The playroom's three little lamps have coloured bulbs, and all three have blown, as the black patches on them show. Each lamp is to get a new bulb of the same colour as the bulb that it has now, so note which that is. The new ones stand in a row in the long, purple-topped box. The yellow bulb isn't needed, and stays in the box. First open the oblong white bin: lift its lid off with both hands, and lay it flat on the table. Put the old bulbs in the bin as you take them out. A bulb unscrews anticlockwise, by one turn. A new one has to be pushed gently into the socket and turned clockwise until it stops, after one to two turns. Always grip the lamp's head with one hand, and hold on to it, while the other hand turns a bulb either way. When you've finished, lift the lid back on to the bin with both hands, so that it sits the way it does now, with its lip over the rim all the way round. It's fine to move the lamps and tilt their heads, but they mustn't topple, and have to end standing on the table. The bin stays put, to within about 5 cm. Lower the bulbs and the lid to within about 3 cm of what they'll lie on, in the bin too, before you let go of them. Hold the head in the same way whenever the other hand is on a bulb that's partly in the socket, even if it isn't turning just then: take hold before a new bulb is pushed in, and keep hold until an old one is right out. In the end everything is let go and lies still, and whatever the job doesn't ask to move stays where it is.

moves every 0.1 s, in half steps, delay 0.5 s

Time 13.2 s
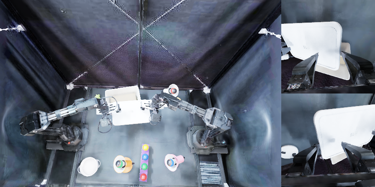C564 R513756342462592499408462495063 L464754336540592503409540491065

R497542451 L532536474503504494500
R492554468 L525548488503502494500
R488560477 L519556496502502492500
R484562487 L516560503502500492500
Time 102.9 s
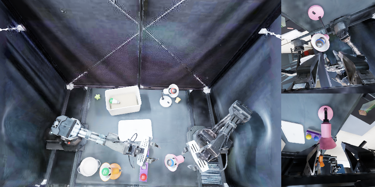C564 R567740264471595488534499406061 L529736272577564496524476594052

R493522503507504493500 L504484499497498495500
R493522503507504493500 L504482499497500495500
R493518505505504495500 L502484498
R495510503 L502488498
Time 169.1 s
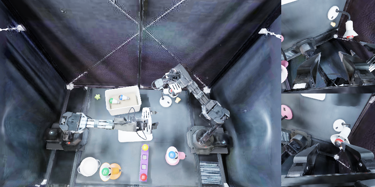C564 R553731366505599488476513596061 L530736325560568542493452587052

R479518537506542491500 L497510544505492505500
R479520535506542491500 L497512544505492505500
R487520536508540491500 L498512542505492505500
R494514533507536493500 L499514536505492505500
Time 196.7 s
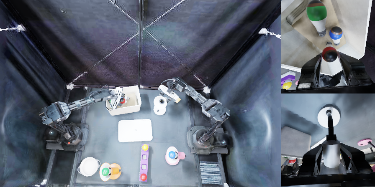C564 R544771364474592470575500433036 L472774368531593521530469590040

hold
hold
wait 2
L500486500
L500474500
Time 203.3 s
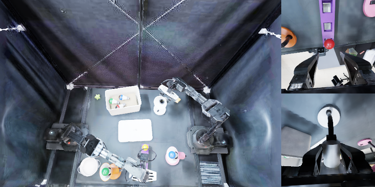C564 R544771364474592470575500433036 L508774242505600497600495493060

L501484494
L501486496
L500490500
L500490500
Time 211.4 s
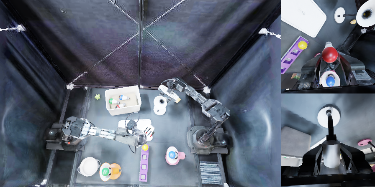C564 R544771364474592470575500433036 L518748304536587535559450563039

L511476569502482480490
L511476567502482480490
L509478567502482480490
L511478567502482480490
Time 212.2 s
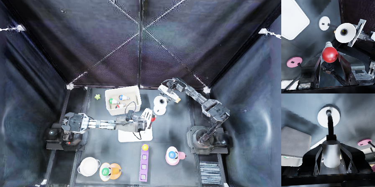C564 R544771364474592470575500433036 L523741327545577546529439574039

L515512540502492490490
L517526530501496496490
L520532524
L518532522500498500490
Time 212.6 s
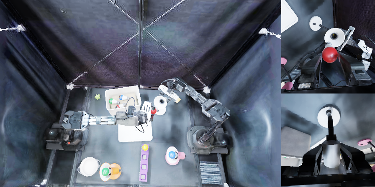C564 R544771364474592470575500433036 L526738338549571551512437577039

L516526521
L517518518
L516516513
L513514515
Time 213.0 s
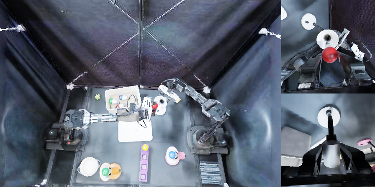C564 R544771364474592470575500433036 L528738345551567554503436577039

L512510511500500498490
L512510512
L512514512
L510512510
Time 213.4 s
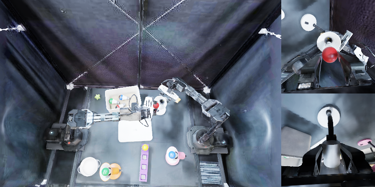C564 R544771364474592470575500433036 L531743348551567554502437577039

L507506507
L505504505
L506504503
L504502503
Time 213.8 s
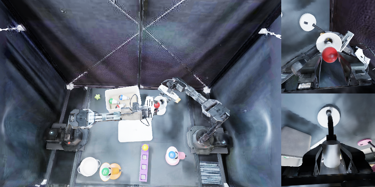C564 R544771364474592470575500433036 L532745350551567554502437577039

hold
hold
hold
L504500503498496498490
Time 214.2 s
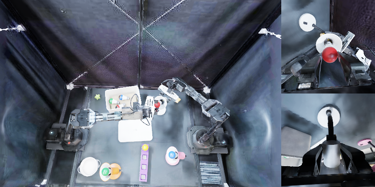C564 R544771364474592470575500433036 L533746350551567554501437577039

L504498503499494496490
L505502505496494497490
L507502505496494497490
L507506507496494497490
L506510509
L506512509
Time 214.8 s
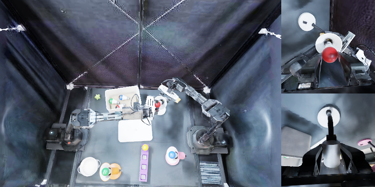C564 R544771364474592470575500433036 L534746351551567554500437578039

L508510510
L509514508
L509512508
L511512508
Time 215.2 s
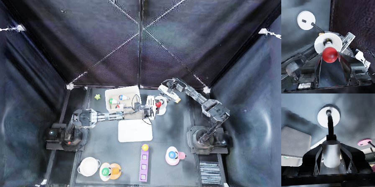C564 R544771364474592470575500433036 L535746352551567555496438579039

L510512510
L506510509
R496498497 L508514510
R494500497 L510516510
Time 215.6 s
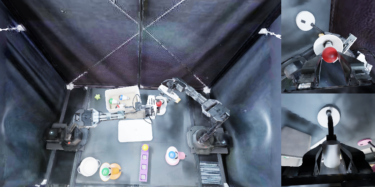C564 R544771364474592470575500433036 L536749354550567555495439579039

L507508507
L505506505
L505508505
L506506503
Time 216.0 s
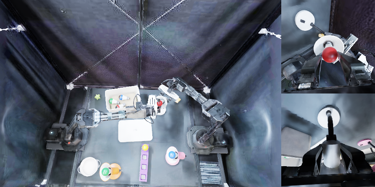C564 R545771365474592471575500433036 L538750355550567555495439579039

L504504503
L502506502
L502504502
L504502503
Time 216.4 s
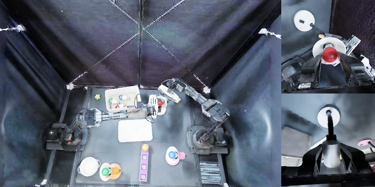C564 R544771364474592471575500433036 L539752356550567555494439579039

L502506502
L502506500
hold
hold
hold
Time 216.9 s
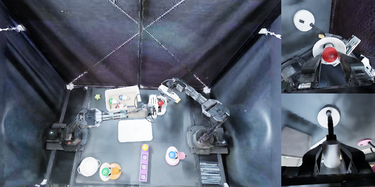C564 R545771365474592471575500433036 L539752356550567555494439579039

L502504500
L502504500
hold
L502504500523534527490
L502504500549564552490
L501504504561578565490
L502502502562582567490
L501504504562582569490
L501502504562582569490
R496500497 L503498505562584569490
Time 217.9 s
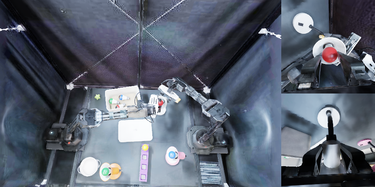C564 R545771365474592471575500433036 L539752357550567555511432572039

R496500497 L503500505564584569490
R497498495 L504498503562582567490
R495498495 L504498503562582567490
R495498495 L504494501562584567490
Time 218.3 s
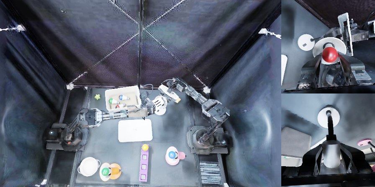C564 R545771365474592471574500433036 L539753357550567555570431519039

R493498493 L504494501562584567490
R493498493 L504496499562584567490
R493498493 L505498497562584567490
R493498493 L505496497563584565490
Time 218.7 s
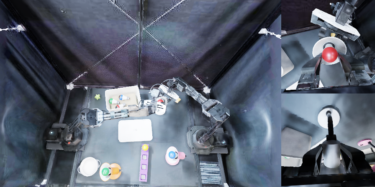C564 R545771365474592471574500433036 L539753357550567555585475454039

R493498493 L507498495563584565490
R493498493 L507498495562584567490
R493498493 L505498493562584567490
R493498493 L505498493562584567490
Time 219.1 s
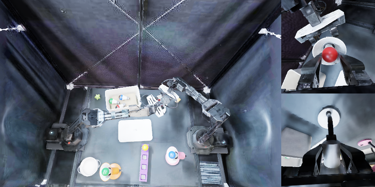C564 R545771365474592471574500433036 L540753358549567555545534418039

R493498493 L505500493562584567490
R493498493 L503500494562584567490
R491498492 L503500493562586567490
R491500492 L502500492560584569490
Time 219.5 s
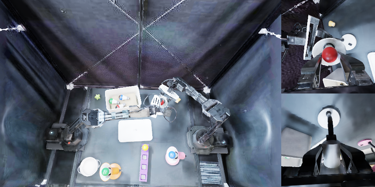C564 R545771365474592471574500433035 L540753358550567555476572434039

R491500492 L502500490560584569490
R491498492 L500502490560584569490
R491498492 L500502490560584569490
R491498492 L500502492560584569490
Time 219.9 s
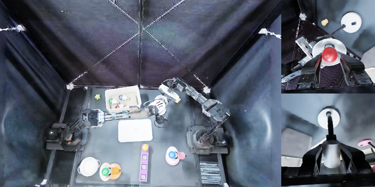C564 R545771365474592471574500433035 L540753358550567556423563493039

R493498493 L498500491560584569490
R493498493 L498500491560584569490
R493498493 L497502493560582569490
R493498495 L497500493537552542514
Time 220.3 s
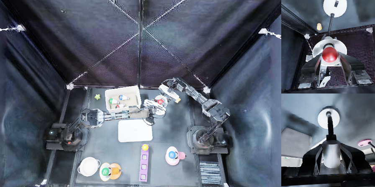C564 R545771365474592471574500433035 L540753358550567556418514556039

R495498495 L497500493513520515514
R495498495 L497500495502504502511
L494498497
R504500503 L494496499
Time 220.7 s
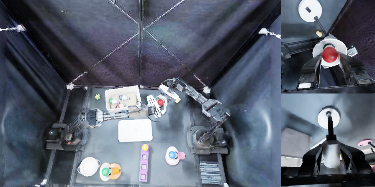C564 R545771365474592471574500433035 L540753358550567556466456583039

R504500503 L494496499
R504500503 L494496499
R504500503 L496494499
R504500503 L496494497
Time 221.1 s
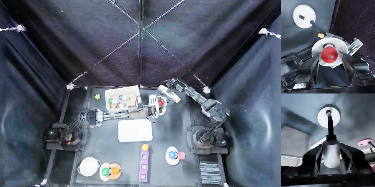C564 R544771364474592470575500434035 L541754357551566555485444581051

R504500503 L498494498
R504500503 L500492498
R504500503 L500492498
R504500503 L500496498
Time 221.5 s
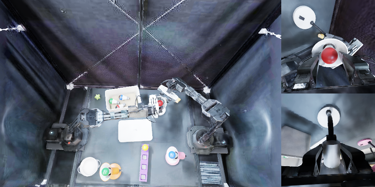C564 R544771364474592470575500434035 L540754357550567555486444581051

L500496498
hold
hold
hold
hold
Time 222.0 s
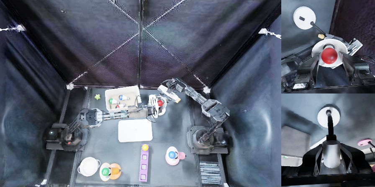C564 R544771364474592470575500434035 L540754357550567555486444581051

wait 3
L500500500476470475500
L500498500453438448500
L498500498441422436500
L499500496438418433500
L501500494438418433500
L503502493438418431500
L506504491438418431500
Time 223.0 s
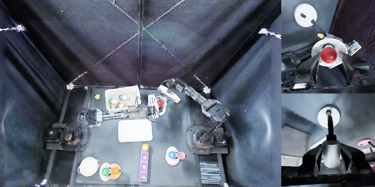C564 R544771364474592470575500434035 L540753358550567555470454583051

L506508491438418433500
L506512489438418433500
L506520489438418433500
L506520489436418432500
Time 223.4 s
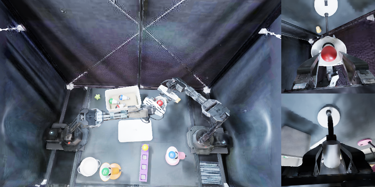C564 R544771364474592470575500434035 L539753358550567555421509560051

L508520489436418432500
L511516488436418431500
L510514490436418429500
L510512490462450456495
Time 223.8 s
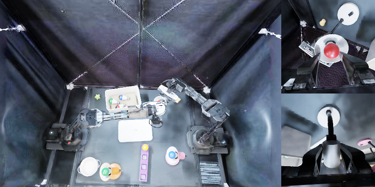C564 R544771364474592470575500434035 L539751358550567556420560499051

L510512490485482483495
L507512493494496497492
L507510493496498497492
L509508496498498498492
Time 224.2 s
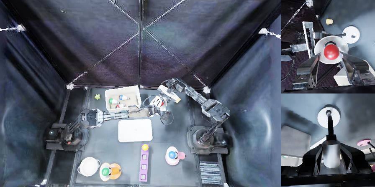C564 R544771364474592470575500434035 L538752357549567556470573439052

L509506498500500498492
L509506498500500500492
L507504497498500500495
L505504497498500500495
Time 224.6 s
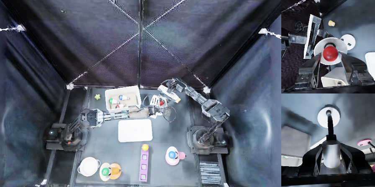C564 R544771364474592471575500434035 L539752357549567555488568427044

R496498497 L503504494522532525506
R496498497 L503508494545564552500
R496498497 L503508494558582568500
R496500497 L501506496562584571500
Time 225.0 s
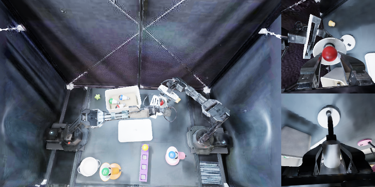C564 R544771364474592471575500433035 L539752357549567555489568427041

R496500497 L499506494562584571500
R496500497 L500508492562586571500
R496500497 L498508491562586571500
R496500497 L495508493560584571500
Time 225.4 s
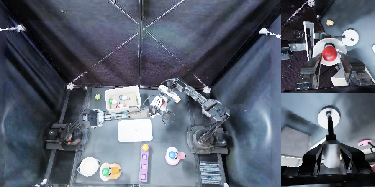C564 R545771365474592471575500433035 L540752357549567555459574446041

R496500497 L495508495559584573500
L493506495561584573500
L493504495561584573500
L495502495562584571500
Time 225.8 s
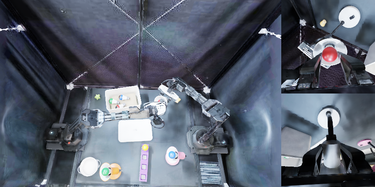C564 R545771365474592471575500433035 L540752357550566556416554511041

L494498497562584571506
L495494493562584571500
L494494491538554544514
L494494489515524519514
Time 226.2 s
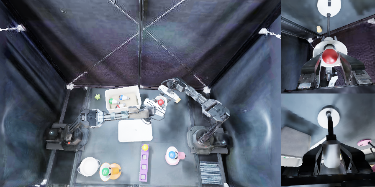C564 R544771364474592471575500434035 L540754357549567555426498568039

L493494493503506507509
R503500505 L491496496
R503500505 L491494496
R503500505 L491494496
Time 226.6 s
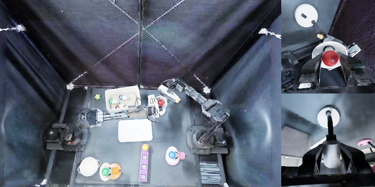C564 R544771364474592470575500434035 L540755358549567556478447582041

R503500505 L493494497
R503500505 L494496499
R504500503 L495500503
L497500504
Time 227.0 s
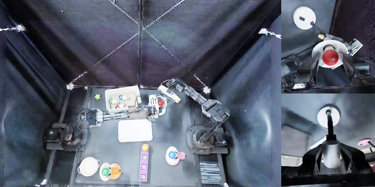C564 R544771364474592470575500434035 L540754357549567555485444581051

L497500504
L497500504
L499498504
hold
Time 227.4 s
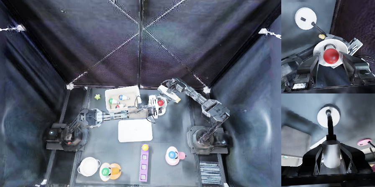C564 R544771364474592470575500434035 L539754356549568555487444581052

hold
L496494497
L495490495
R502500502500502498528 L488484489
R502500500500500498528 L483480480
R505488505500500500523 L479474471
R507474507500500500506 L478472465
R513448515 L476476467498498498500
R519430520 L476482469494496497500
R513444515 L483492480
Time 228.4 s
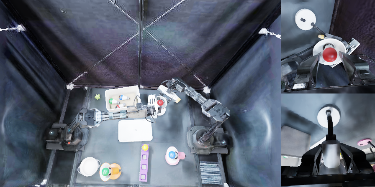C564 R544771364474592470575500434047 L537752356549568555487443581052

R518444514 L481504482491494496500
R520434514 L473516482485490493500
R517446509 L481516484489494494500
R523456496506494503500 L479520484487492493500
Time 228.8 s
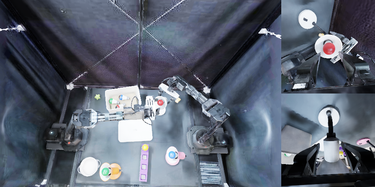C564 R545767366474592470575500434061 L533746351549567555486444581052

R533458486507486505500 L474530479482488490500
R544462472511480508500 L468534477476484489500
R552474461511476508500 L466536477476484489500
R554482455511474508500 L464538477475484491500
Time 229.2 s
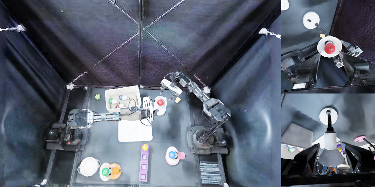C564 R548757369474592470575500434061 L529746349549569554481448584052

R554486453511474508500 L464538477475484491500
R553490449509474508500 L463538479475482491500
R551492447509474508500 L463540479475482491500
R542496443509474506500 L463542479475482491500
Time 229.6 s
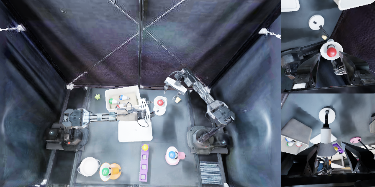C564 R554750367472592473581507442061 L524749346549571550471459587052

R535500437511474506500 L463540479473480491500
R517512432509474506500 L463542481473480493500
R505518434511474508500 L463542481475480493500
R488528435509472508500 L463542483475480493505
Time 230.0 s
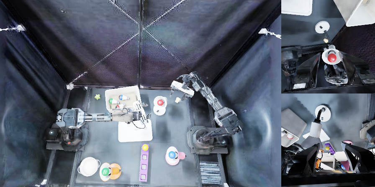C564 R563746360470592476589518457061 L517753343549575545460474588052

R476532434509470508500 L463544483474480495505
R467536439509470506500 L461544482473478495500
R462538444511470506500 L460546484473478495500
R460540445511470506500 L460546484474476497500
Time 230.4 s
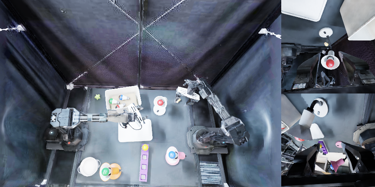C564 R568745350468593479593526473061 L510758339550578539449490585052

R459542447511470504500 L462544486474476497500
R459540447511470504500 L460546484474476497500
R459542447511468504500 L460546484472476497500
R461542448511470504500 L460546486474476499500
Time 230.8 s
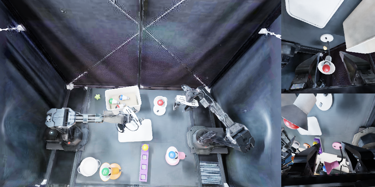C564 R565749340466592482594533492061 L504762336550580533440505580056

R461542448512470502500 L460546486474476499500
R459542447514470503500 L460548484474474499500
R459542447514470503500 L460548484474474499500
R461546450514470503500 L460548484473474501500
